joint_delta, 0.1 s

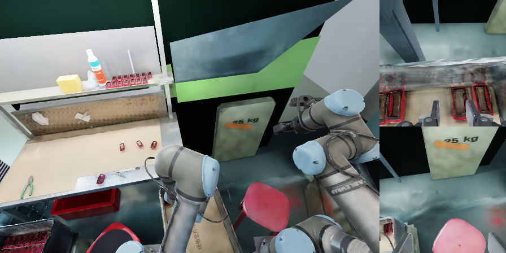R joints -73 -55 -111 -78 82 15, 380 -365 427, 49 -1 -87, -1 -100 1, 88. L joints -120 -134 -134 20 108 -35, 407 10 -107, 49 8 -87, 15 -99 0, 35. Camera -110 67 987, 71 -2 -71, -6 -100 -3

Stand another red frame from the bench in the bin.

L528636439439480549507
